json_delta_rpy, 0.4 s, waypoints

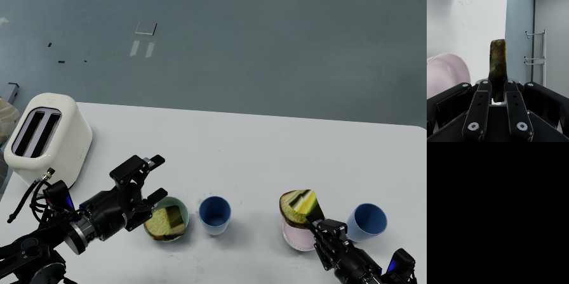R 367 -162 151, 79 48 -39, 41 6 91, 12. L 399 151 276, 73 -62 -27, 34 0 94, 87. Camera 107 33 911, 51 4 -86, 7 -100 0

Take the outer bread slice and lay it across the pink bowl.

{"right": {"position": {"x": -11.3, "y": -14.8, "z": -25.3}, "rotation": {"roll": -1.2, "pitch": 0.2, "yaw": -0.6}, "grip": 0.00}, "left": {"position": {"x": 2.6, "y": 24.8, "z": 2.4}, "rotation": {"roll": 0.5, "pitch": -0.4, "yaw": 0.6}, "grip": 1.00}}
